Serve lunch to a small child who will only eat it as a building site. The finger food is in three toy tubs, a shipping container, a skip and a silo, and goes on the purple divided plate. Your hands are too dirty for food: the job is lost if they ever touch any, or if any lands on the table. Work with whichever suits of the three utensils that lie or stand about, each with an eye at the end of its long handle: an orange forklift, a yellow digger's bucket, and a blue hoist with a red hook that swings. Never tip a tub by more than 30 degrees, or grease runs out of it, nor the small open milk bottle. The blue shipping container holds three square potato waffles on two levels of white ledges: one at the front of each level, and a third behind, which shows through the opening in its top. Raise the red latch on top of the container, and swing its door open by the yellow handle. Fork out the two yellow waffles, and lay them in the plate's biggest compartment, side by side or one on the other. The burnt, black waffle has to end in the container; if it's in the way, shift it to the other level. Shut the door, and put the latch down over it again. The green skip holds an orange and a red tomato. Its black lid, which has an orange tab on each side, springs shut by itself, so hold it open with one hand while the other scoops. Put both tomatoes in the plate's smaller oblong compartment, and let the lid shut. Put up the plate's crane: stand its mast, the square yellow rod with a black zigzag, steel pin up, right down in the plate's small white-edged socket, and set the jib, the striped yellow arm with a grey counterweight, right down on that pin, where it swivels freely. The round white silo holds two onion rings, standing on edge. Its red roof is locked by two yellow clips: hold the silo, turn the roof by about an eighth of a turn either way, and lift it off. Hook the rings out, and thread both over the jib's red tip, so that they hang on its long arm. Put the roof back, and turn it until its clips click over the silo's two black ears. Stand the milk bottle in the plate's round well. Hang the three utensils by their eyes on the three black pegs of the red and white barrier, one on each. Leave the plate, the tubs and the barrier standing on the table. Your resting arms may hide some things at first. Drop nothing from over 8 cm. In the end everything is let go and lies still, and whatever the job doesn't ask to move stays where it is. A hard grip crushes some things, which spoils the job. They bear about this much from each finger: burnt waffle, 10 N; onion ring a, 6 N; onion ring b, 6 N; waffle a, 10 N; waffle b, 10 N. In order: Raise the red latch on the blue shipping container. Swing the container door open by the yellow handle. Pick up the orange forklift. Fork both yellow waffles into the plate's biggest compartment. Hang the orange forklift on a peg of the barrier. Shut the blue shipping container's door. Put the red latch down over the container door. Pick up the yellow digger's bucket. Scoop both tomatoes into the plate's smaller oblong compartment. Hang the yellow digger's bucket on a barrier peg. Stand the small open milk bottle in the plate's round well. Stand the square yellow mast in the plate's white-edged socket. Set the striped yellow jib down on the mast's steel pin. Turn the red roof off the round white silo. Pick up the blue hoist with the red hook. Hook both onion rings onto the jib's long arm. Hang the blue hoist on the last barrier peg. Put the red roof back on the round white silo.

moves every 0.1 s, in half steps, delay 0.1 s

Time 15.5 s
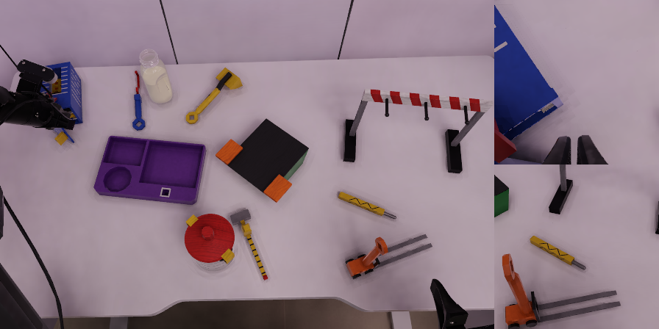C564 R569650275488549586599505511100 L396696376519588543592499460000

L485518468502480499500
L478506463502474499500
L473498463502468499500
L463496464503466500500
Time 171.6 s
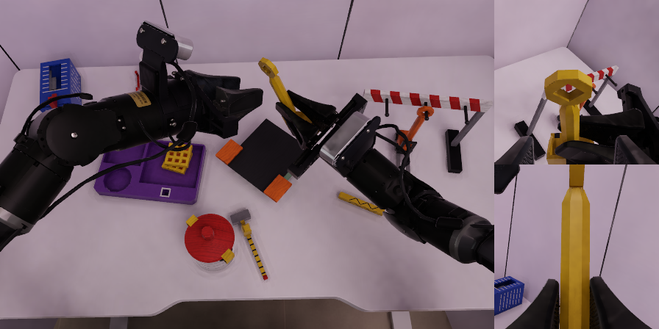C564 R508629334428486568569487571014 L497611332579537549561464429040

L503506497
L503506497
L503504497
L503504497
L503506497
L505504496
L505504496
L503504497
L503504497
L503504497
L503504497
L503506497
L503504497
L503504497
L503506497
L503504497
L503504497
L503504497
L521514508
L533520519497502500500
L537522524
L535516522497498500500
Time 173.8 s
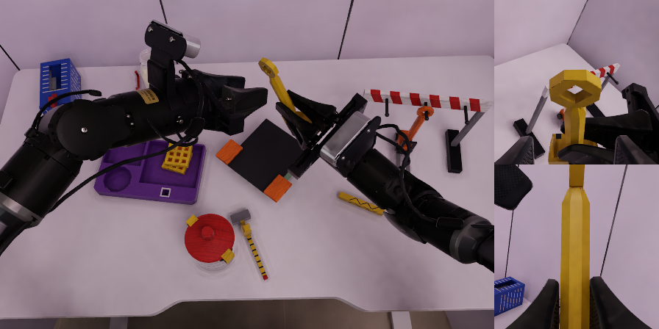C564 R508629334428486568569487571014 L500615335579539548561462430040

L530510516
L525508513
L519508513
L518506511
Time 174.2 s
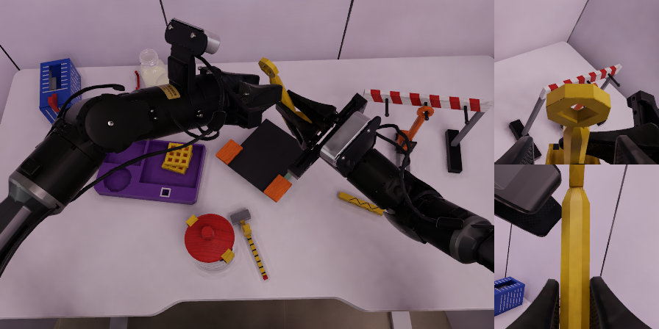C564 R508629334428486568569487571014 L504616337578540548562461432040

L518504511
L519504510
L518504508
L512502505
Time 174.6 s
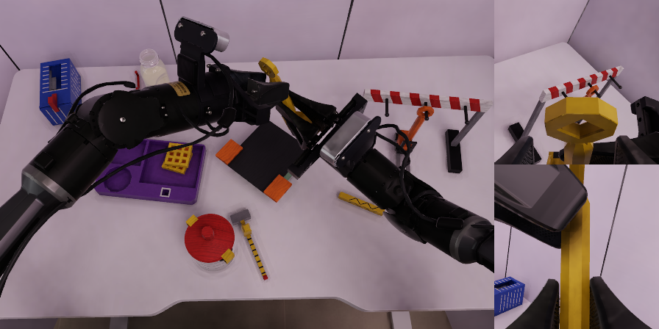C564 R508629334428486568569487571014 L506618339578540548562461432040

L508500503
L504498502503500500460
L506498500503500500460
L506500500503500500476
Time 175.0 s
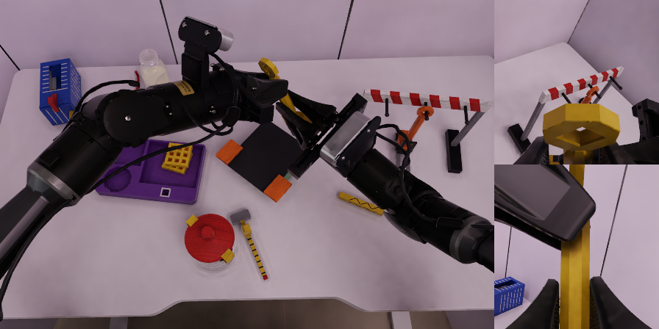C564 R508629334428486568569487571014 L507618339578539548561461431013

L503500503503500500487
L503500503503500500488
L503500503503500500488
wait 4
R500500500500500500523
R500500500500500500523
R518506481500500500517
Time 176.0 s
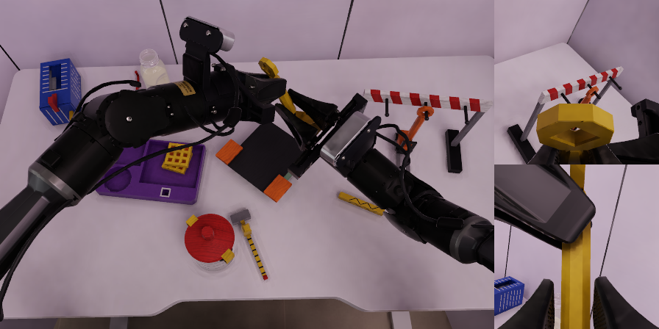C564 R508629334428486568569487571034 L507618339578539548562462431013

R538510464 L500498497
R552522447500500494500 L502496496
R556532440501498492500 L502498496
R551544437507494481490 L488524492501496507490
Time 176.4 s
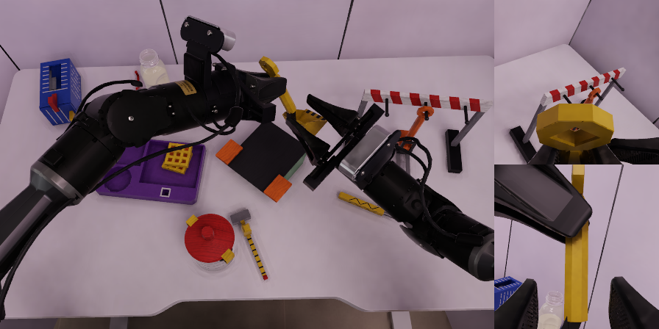C564 R515629327428485568569485571035 L507618339578539548562462431013

R545552436513490473490 L474550488502492514490
R529544451510490475494 L474550488500494516490
R524554455506490476488 L468556485502494517490
R526564456502492475489 L463560485504492520490
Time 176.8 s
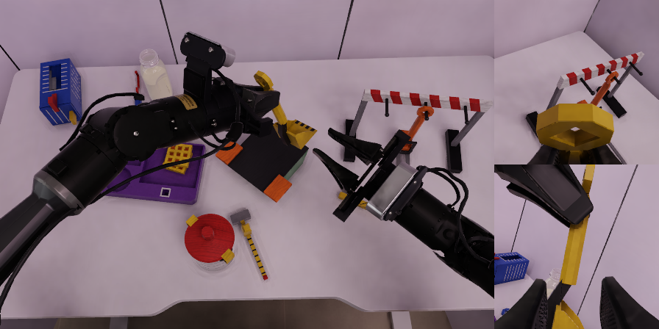C564 R522635319423490563563470572020 L504626339573545551567468433013

R530576452502492472495 L459566483506492522490
R521586463492492475490 L459570483504492523490
R510594475483492480490 L459572483506494522490
R505598485477494486500 L459570483506494522490
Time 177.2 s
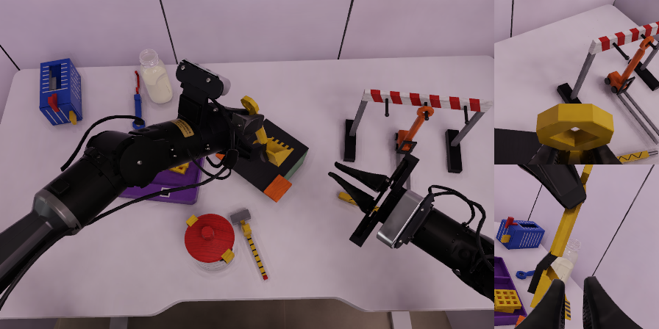C564 R527646313420501559555464575002 L497639336565553555573478435013

R502604496471496488496 L457572484507496523490
R497604503467496492500 L457572484506498522490
R494602505465498493500 L457570484507498523490
R491600511465498493500 L461562486506500519490
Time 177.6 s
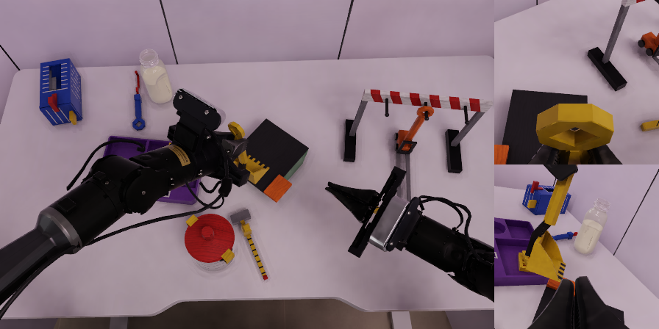C564 R527661313418514556552474582000 L491652334557560557576489436013

R486598515467500492500 L465554488506500516490
R485596519468502494500 L468550488506500516490
R490566516478502496500 L475530493504500510490
R492566521480502496500 L485512495502500506490
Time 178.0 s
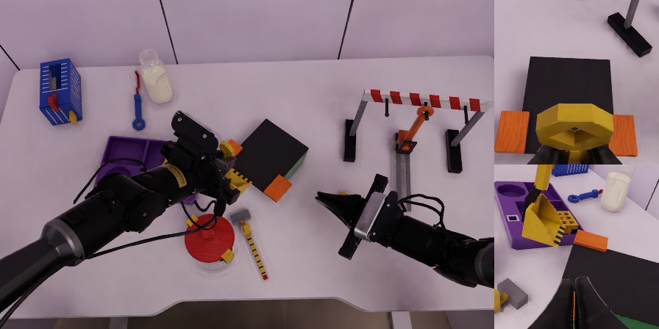C564 R525675315419526552551488585000 L486661332551564558576499435013

R487574522479502494500 L492500497
R484588524476502491500 L493498498
R489564518483502493500 L493498498
R490566516485504492500 L493498498
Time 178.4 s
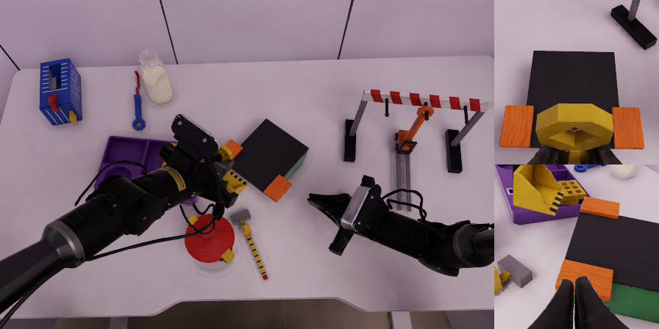C564 R522684318419532550551496586000 L486661332551564558576499435013

R489578518484504490500 L492498497
R489586521484502490500 L493498498
R489582521486502491500 L493498498
R490570516488502492500 L492498497
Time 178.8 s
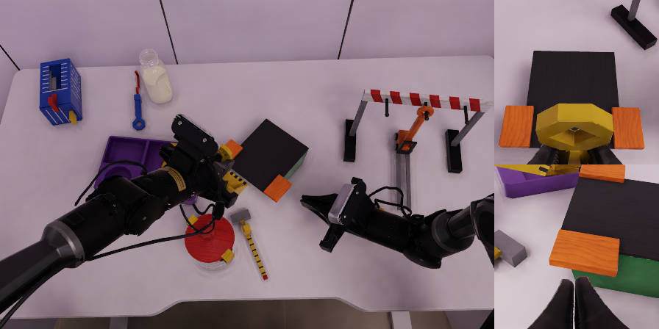C564 R520696321421539548552501585000 L486661332551564558576499435013

R491558511491502492500 L493498498
R494540505495502494500 L493500498
R497536503495500494500 L493500498
R497534503495500494500 L492498497
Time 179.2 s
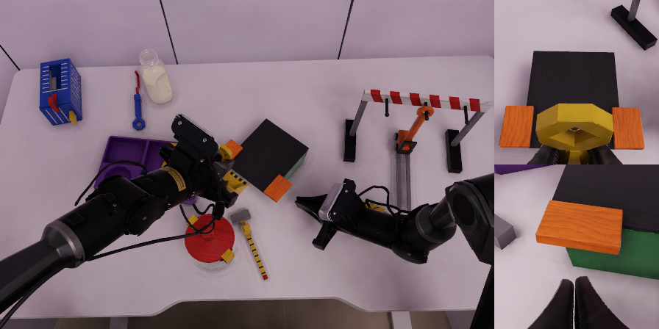C564 R519702323422542547553502585000 L486661332551564558576499435013

R497534503495500494500 L492500497
R498534501495500494500 L492500497
R500534500495502494500 L492500497
R500532500495502494500 L492500497
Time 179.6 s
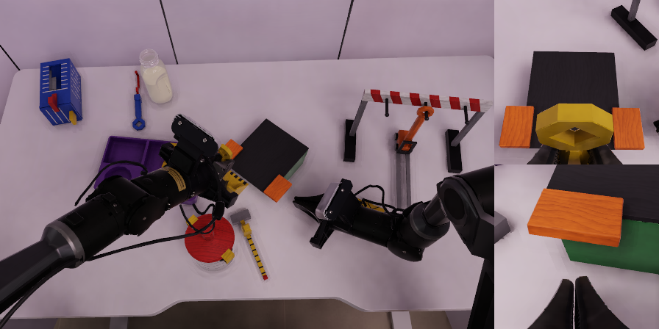C564 R518705324423544547553503585000 L486661332551564558576499435013

R497532500496500495500 L493500498
R499526498 L493498498
R500520497 L493498498
R500514497 L493498498
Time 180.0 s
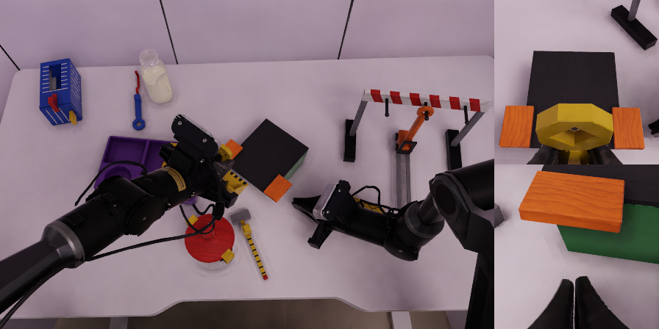C564 R518707325423545546553504585000 L486661332551564558576499435013

R500512497 L492498497
R502512496 L492498497
R500512494 L493500498
R500512494 L493502498
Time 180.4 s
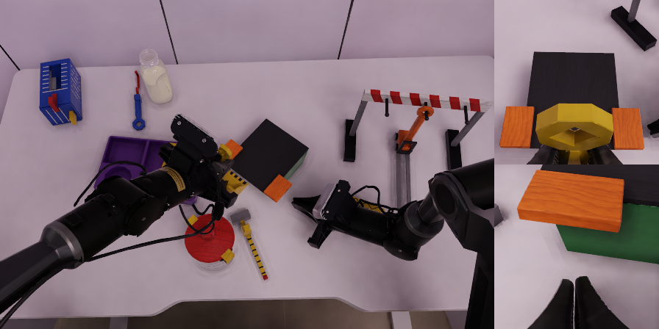C564 R518707325423545546553504585000 L486661332551563558576499435013

R500512494 L493502498
R500512494 L493502498
R500512494 L494500500
R502510496 L493500498
R500508497 L494500500
R500508497 L494500500
R502508496 L494500500
R502508496 L494500500
R500508497 L494500500
R500508497 L493500498
R502508496 L494500500
R502508496 L496500498
R500508497 L496500498
R500508497 L496500498
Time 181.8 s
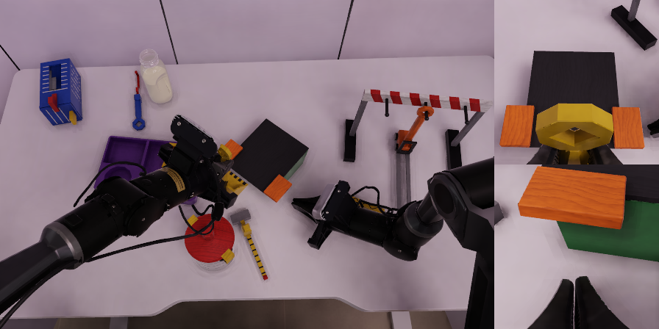C564 R518708325423545546553504585000 L486661332551564558576499435013

R502508496 L496500498
R502508496 L496500498
R500508497 L496500498
R500508497 L496500498
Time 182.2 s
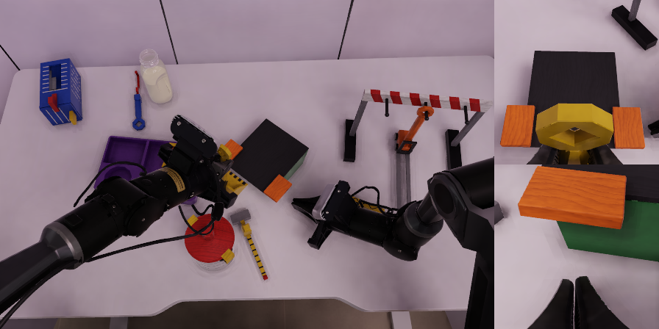C564 R518708325423545546553504585000 L486661331551563558576499435013

R502508496
R502508496
R481510509
R461510519
R452510524
R456512523493502495500
R474498512493504495500
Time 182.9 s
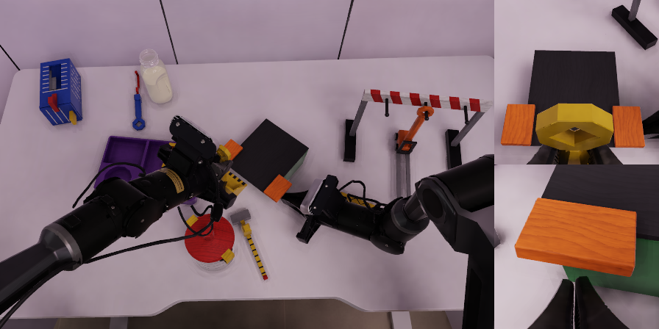C564 R511707329423544546552502586000 L485661331551563558576499435013

R489482502493504495500
R497462497495502497500
R497444497
R500436497
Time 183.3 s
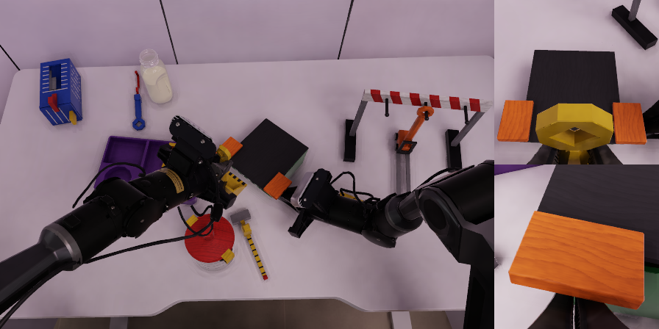C564 R509701330424546546554503584000 L485661331551563558576499435013

R502436496
R507436499
R511438504
R515440511
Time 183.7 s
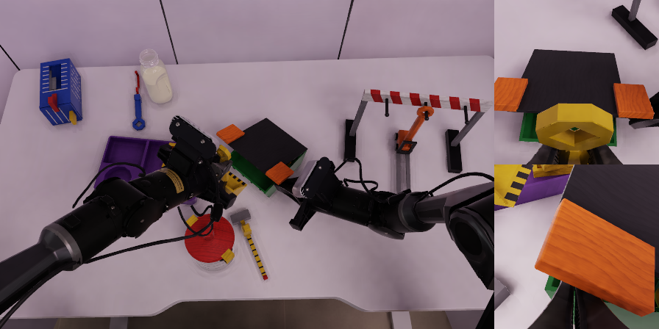C564 R510692329424547545553504585000 L485661331551563558576499435013

R518438521
R524440527
R528442532
R532446536
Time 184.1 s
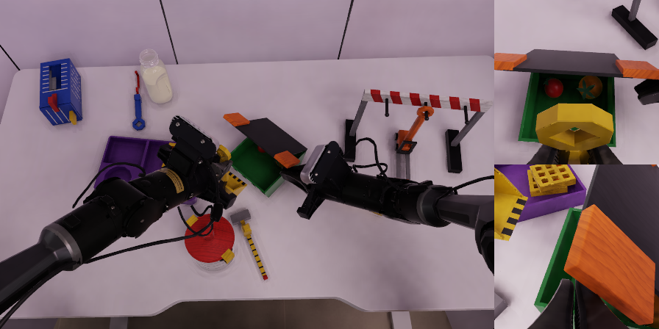C564 R514682333423547544552504585000 L485661331551563558576499435013

R533450540
R534458539
R533466538
R529472533
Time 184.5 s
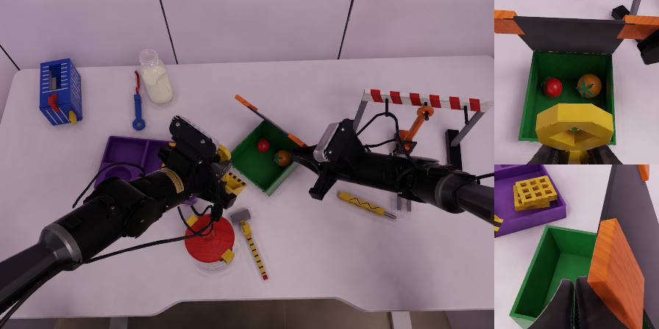C564 R518676339424547544552504585000 L485661331551563558576499435013

R518480521
R516484518
R514486517
R517486520
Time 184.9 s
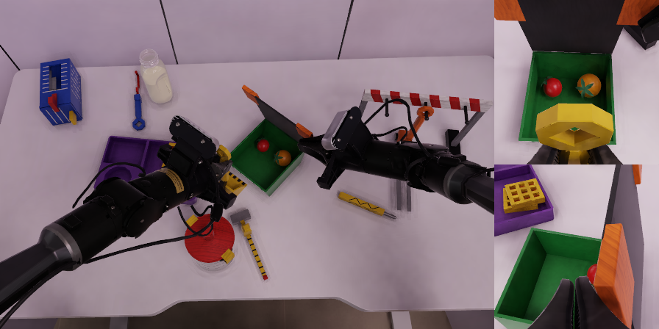C564 R520674341423547544552504585000 L485661331551563558576499435013

R516486518
R516488518
R516492518
R514494517
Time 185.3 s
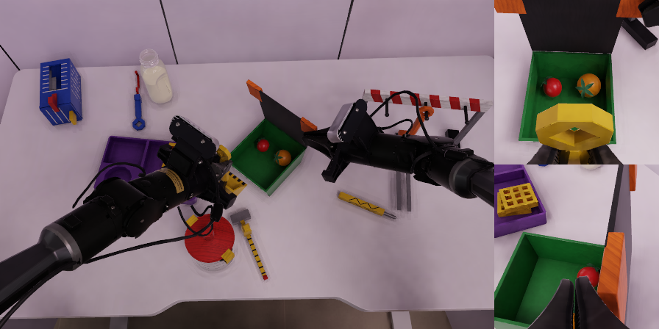C564 R522672344423546544552504586000 L485661331551563558576499435013

R511498512
R508502509
R507504508
R505504506
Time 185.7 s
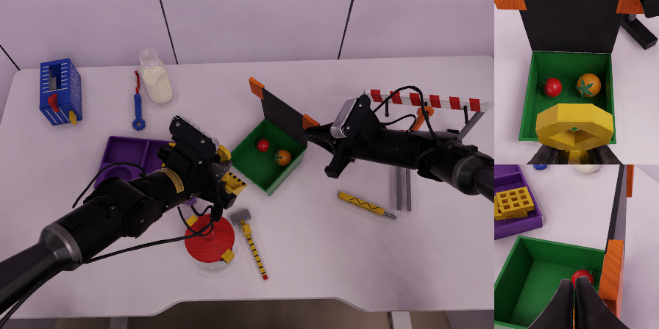C564 R523671345423546545552503586000 L485661331551563558576499435013

R505506506
R505506506
R505506506
R505506506
R505506506
R505506506
R505506506
R505504503
R505504503
R504504502
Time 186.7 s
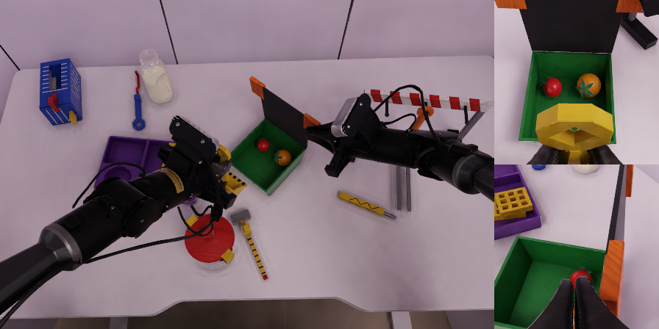C564 R523671345423546545552504585000 L485661331551563558576499435013

R504504502
R503504503
R503504503
R503504500
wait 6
L523506520
L544512538
L544508538
L554506543500502497490
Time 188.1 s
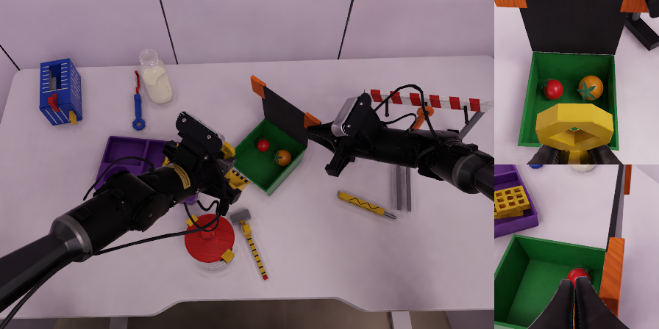C564 R523672345424546545553504585000 L489663335549565558576499435013

L563506548
L559506544
L562508544500504497490
L568512550
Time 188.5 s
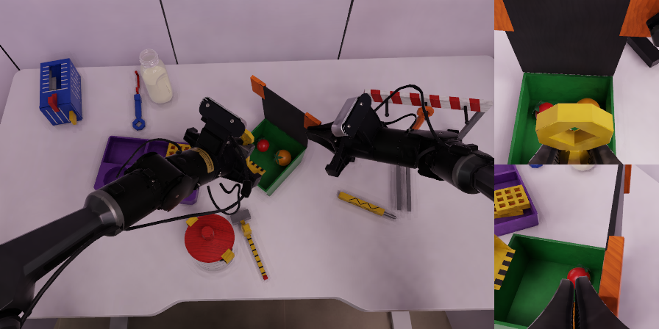C564 R523672345424546545553504585000 L497665342550565557576498435013

L553508536
L534522518
L519534507
L515544505
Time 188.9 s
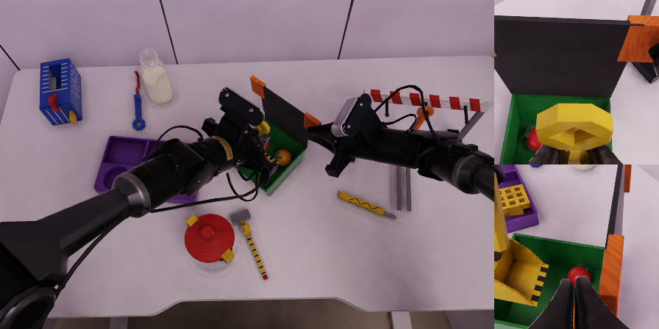C564 R523672345424546545553504585000 L502668347551565557576498435013

L513548502
L510546499
L507540499
L507532499
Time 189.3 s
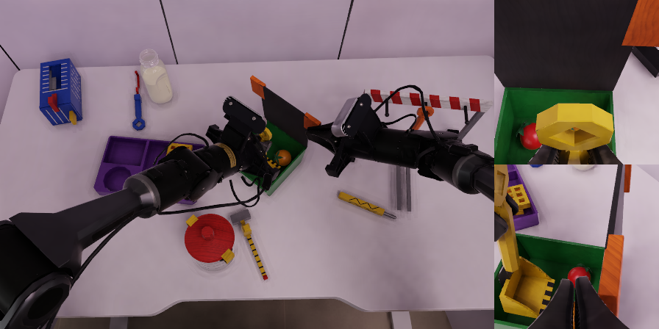C564 R523672345424546545553504585000 L503676347551565557575498434013

L507528499
L506524500
L506524500
L504524502
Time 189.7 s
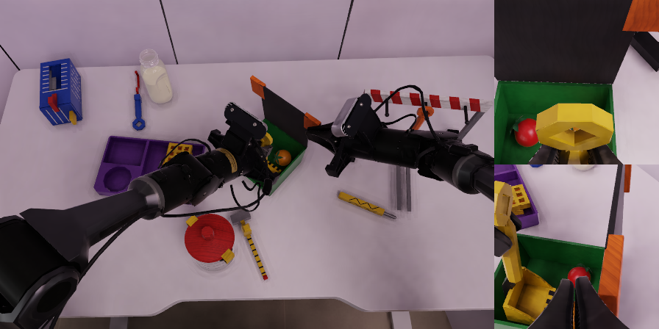C564 R523672345424546545553504585000 L503678347552564556575498434013

L504526502
L501520502
L501514502
L501508502
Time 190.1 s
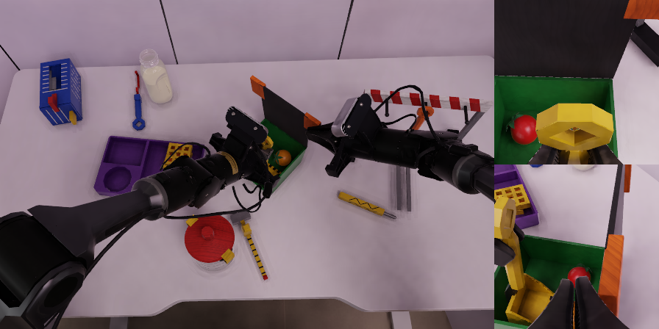C564 R523672345424546545553504585000 L503681347552564556575498434013

L501506502
L503506500
L503506500
L503506500
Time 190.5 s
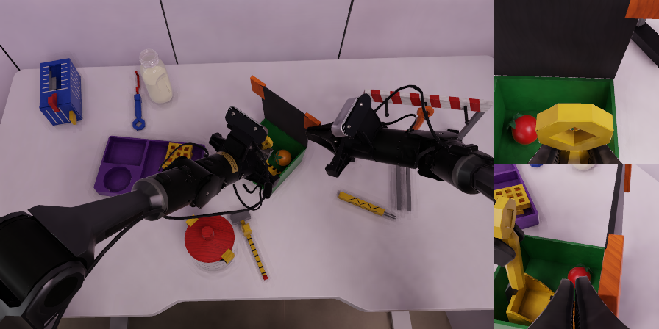C564 R523672345424546545553504585000 L503681347552564557575498434013

L503506500
L503508500
L503506500
L503506500
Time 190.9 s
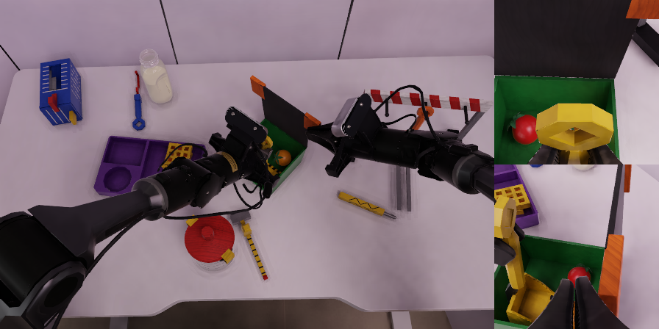C564 R523672345424546545553504585000 L503681347552564557575498434013

L503506500
L503506500
L503508500
L503508500
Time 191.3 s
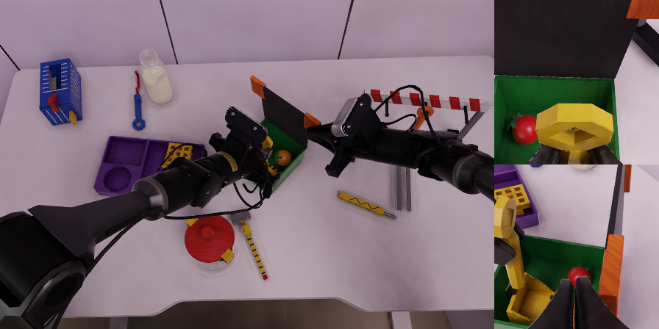C564 R523672345424546545553504585000 L503681347551564557575498434013

L503506500
L503504500
L503504500
L503504500
L503504500
L503506500
L503504500
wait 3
L507508499
L510516499
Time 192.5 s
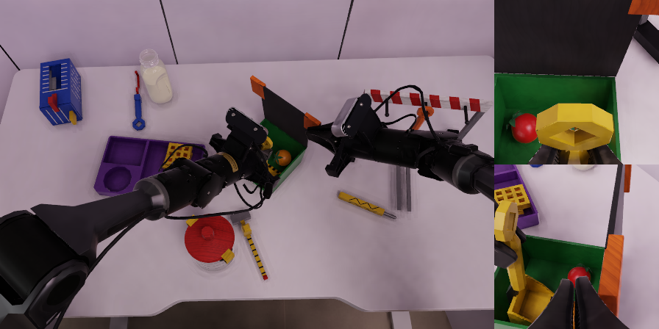C564 R523672345424546545553504585000 L503682347551564557575498434013

L520514504
L526510509500502500490
L527508513
L527508516
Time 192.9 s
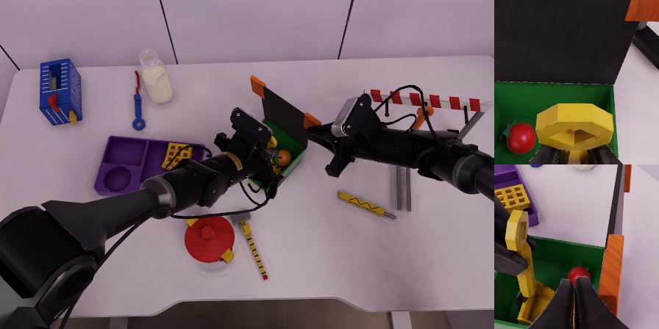C564 R523672345424546545553504585000 L507683350552563558575498434013

L526508517
L526506517494502502490
L526506517494502502490
L523506517494502502490
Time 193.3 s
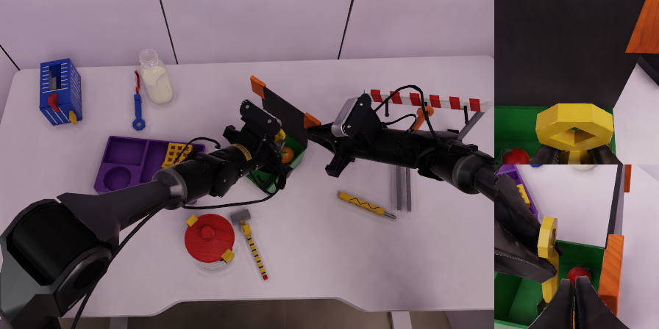C564 R523672345424546545553504585000 L511683354553563557574498433013

L515508511
L507508502
L496506493503500497490
L490506485511500491490
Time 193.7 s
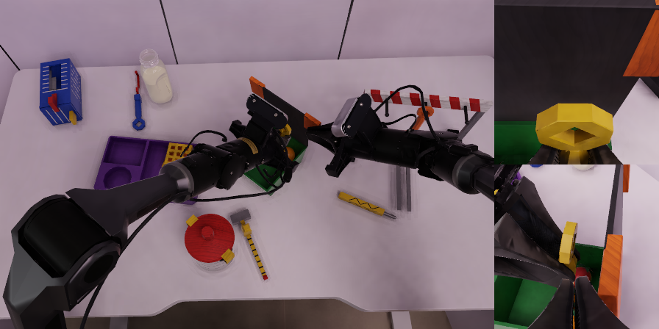C564 R523672345424546545553504585000 L512683355553562557574497433013

L484504479517500486490
L483502478517500483490
L482496476518500481490
L480492477518498481490
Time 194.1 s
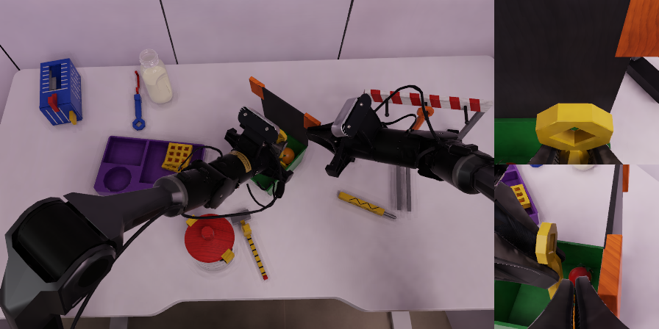C564 R523672345424546545553504585000 L510683352558551563574498433013

L477476477520498480490
L476462476521498479490
L478448474526500478490
L479438476529500475490
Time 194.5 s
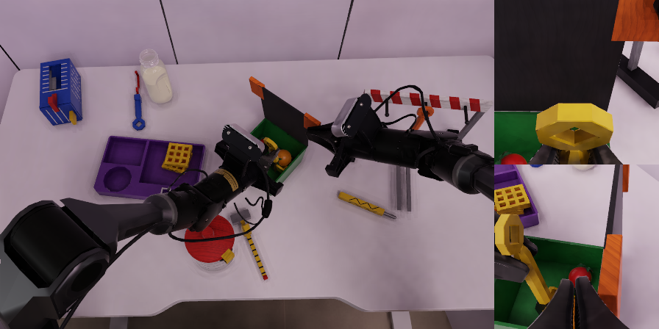C564 R523672345424546545553504585000 L506680347562538569575498434013

L479436476529500475490
L479438476527500476490
L487454485520500483490
L495468491509500489490
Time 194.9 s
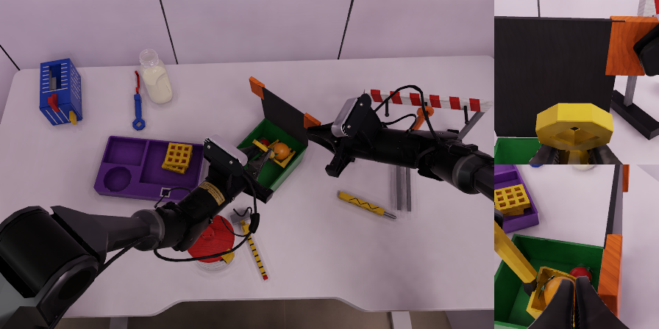C564 R523672345424546545553504585000 L502672344565520574575499434013

L499480496505502493490
L500486497
L500488497
L502488499
